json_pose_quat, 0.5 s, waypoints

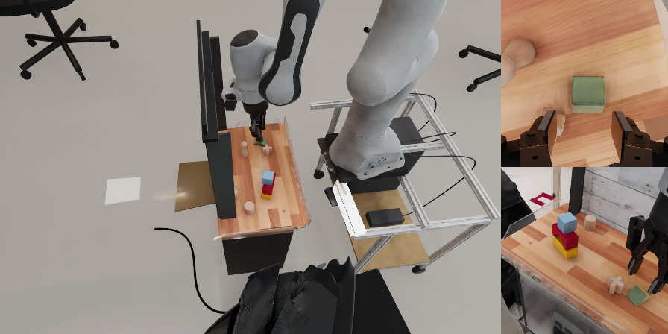R 266 -123 59, -15 5 -99, -33 -94 0, 42. Camera 396 537 819, -8 -57 -82, -99 14 1
{"arm": {"position": [0.266, -0.123, 0.059], "rotation": [0.014, -0.983, 0.166, 0.078], "gripper": 0.042}}

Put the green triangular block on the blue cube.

{"arm": {"position": [0.266, -0.129, 0.024], "rotation": [0.014, -0.983, 0.168, 0.079]}}
